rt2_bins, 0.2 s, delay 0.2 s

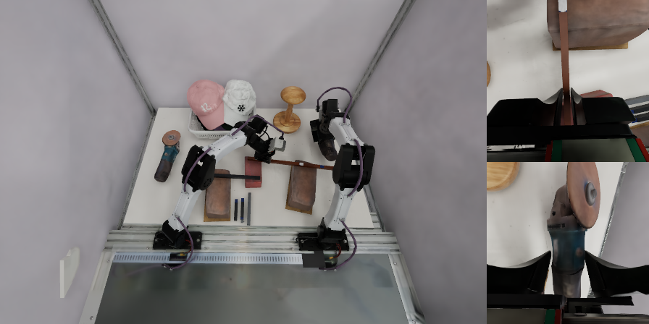R 470 -370 102, 45 -22 -86, 5 -96 27, 71. L 355 -93 87, -16 -71 -69, -98 21 1, 14. Camera -178 15 964, 51 2 -86, 1 -100 -1

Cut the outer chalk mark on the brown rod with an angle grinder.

0 131 127 130 125 121 129 164 128 128 128 128 128 128 255
